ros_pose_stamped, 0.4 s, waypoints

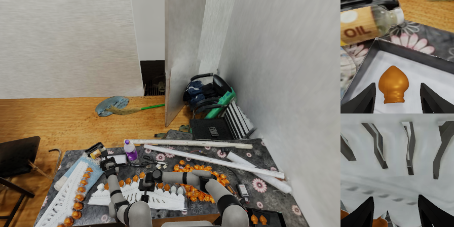R 327 195 66, 0 0 -100, 8 100 0, 47. L 558 524 49, 71 40 -58, 44 -89 -7, 47. Camera -60 74 1213, 69 -3 -73, -4 -100 1
right_pose: {position: {x: 0.3269, y: 0.1954, z: 0.0658}, orientation: {x: 0.042, y: 0.999, z: 0.002, w: 0.002}}
right_gripper: {position: 0.0474}
left_pose: {position: {x: 0.5577, y: 0.5241, z: 0.0489}, orientation: {x: -0.870, y: -0.189, z: -0.436, w: 0.133}}
left_gripper: {position: 0.0470}

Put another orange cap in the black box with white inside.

right_pose: {position: {x: 0.3257, y: 0.1925, z: 0.0630}, orientation: {x: 0.040, y: 0.999, z: -0.002, w: -0.002}}
right_gripper: {position: 0.0478}
left_pose: {position: {x: 0.5576, y: 0.5223, z: 0.0686}, orientation: {x: -0.876, y: -0.183, z: -0.428, w: 0.129}}
left_gripper: {position: 0.0476}
